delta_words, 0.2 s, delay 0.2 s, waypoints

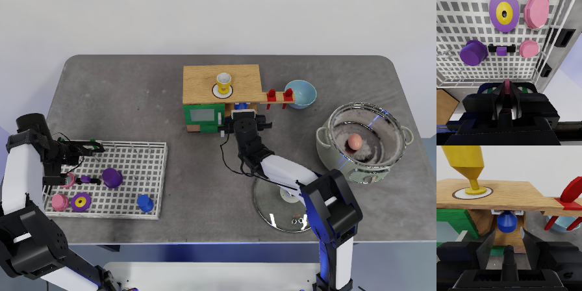R 85 795 531, -4 37 93, 100 -1 5, 53. L -431 800 374, 0 95 33, -100 0 1, 9. Camera 915, 1 89 46, 100 -1 0

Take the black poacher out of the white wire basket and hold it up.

R right 21 up 64 near 37 tipaway 1 tipleft 1 open 1 L left 1 down 1 tipaway 0 close 9
